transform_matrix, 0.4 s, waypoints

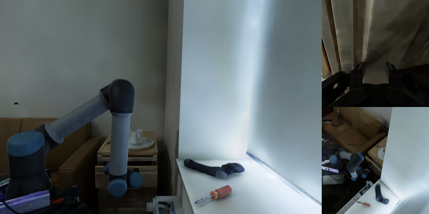R 497 64 77, 35 87 -35, -13 -33 -94, 39. Camera -278 -852 670, 79 61 -13, 61 -79 2
matrix: 0.927 -0.133 0.352 0.497 -0.376 -0.329 0.866 0.064 0.001 -0.935 -0.354 0.077; gripper: 0.039

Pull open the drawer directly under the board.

matrix: 0.929 -0.143 0.342 0.474 -0.371 -0.360 0.856 0.044 0.001 -0.922 -0.387 0.077
